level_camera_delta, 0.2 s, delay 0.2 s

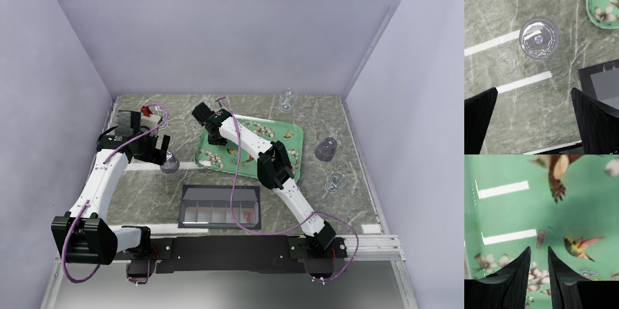R -45 906 606, 8 87 49, 99 -1 -14, 19. L -274 780 466, 15 83 54, 96 1 -29, 86. Camera 948, 1 86 52, 100 -1 0

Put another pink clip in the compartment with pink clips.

R501511503500500499500 L500500500500500500500
